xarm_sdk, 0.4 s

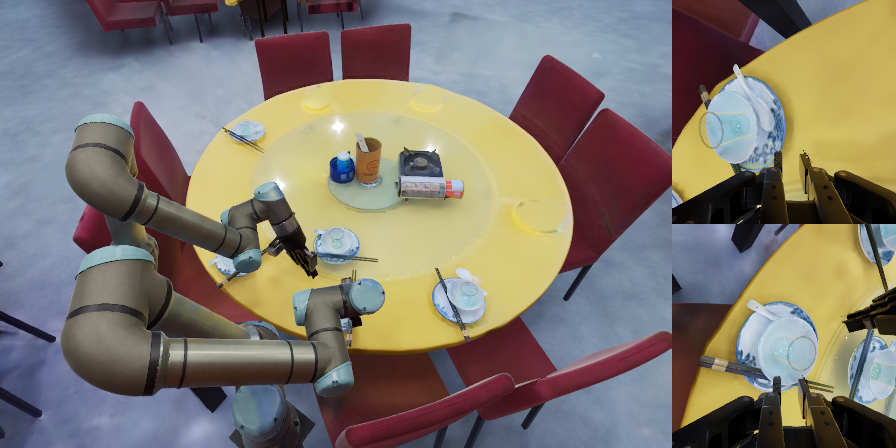R 364 -235 134, 29 36 -89, 56 69 46, 20. L 409 -60 83, -4 -49 -87, 6 87 -49, 20. Camera -96 -548 1127, 52 40 -76, 59 -80 -1
right.set_servo_cartesian([363.7, -235.2, 134.4, 152.4, -0.1, 140.8])
right.set_gripper_position(191)
left.set_servo_cartesian([409.1, -60.3, 83.4, -150.7, -0.1, 175.9])
left.set_gripper_position(193)

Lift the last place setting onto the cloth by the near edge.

right.set_servo_cartesian([388.2, -227.1, 148.5, 151.7, 0.0, 145.9])
right.set_gripper_position(194)
left.set_servo_cartesian([413.6, -52.9, 85.7, -150.8, 0.2, 181.7])
left.set_gripper_position(195)
